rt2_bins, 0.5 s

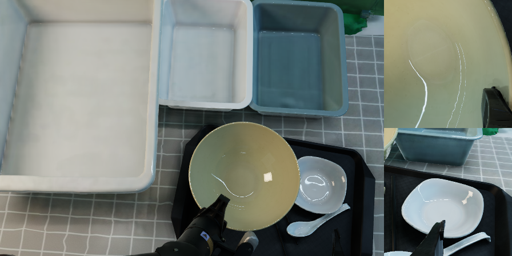R 176 -282 125, 94 9 -33, 12 -99 7, 100. L 189 3 121, 52 -27 -81, -71 40 -58, 5. Camera 14 36 1015, 37 3 -93, 8 -100 0

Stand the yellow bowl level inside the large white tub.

0 128 128 128 128 128 128 0 129 129 147 128 127 128 255
